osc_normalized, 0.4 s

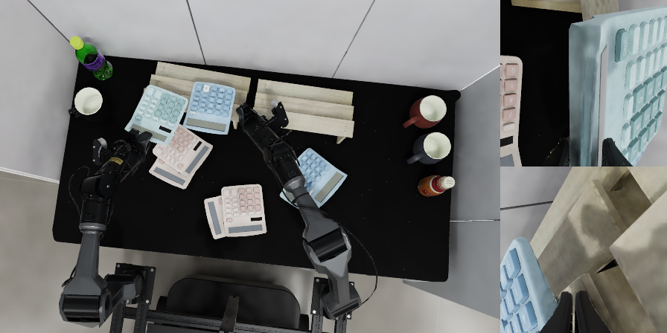R 514 10 131, 64 49 -59, -48 -35 -81, 0. L 401 256 209, 69 -28 -66, 64 -19 75, 13. Camera 192 -39 1394, 13 1 -99, 7 -100 0

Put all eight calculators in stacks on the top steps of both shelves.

[0.000, 0.000, 0.000, 0.000, 0.000, 0.000, 1.00, 0.146, -0.003, -0.119, 0.001, 0.032, 0.117, 1.00]
